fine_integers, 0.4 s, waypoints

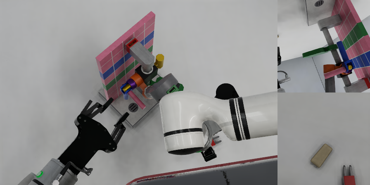R 243 -127 53, 9 -30 -95, -97 -24 -2, 30. L 291 70 238, 70 -69 -19, 71 62 33, 32. Camera 100 55 831, 35 -6 -93, -16 -99 0
24309,-12663,5287,23044,-18129,3947,2971,29133,7042,23830,9462,15044,-3198,3239

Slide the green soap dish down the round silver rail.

27275,-10426,11339,23302,-23192,2042,3064,29131,7037,23833,9460,15045,-3205,3325
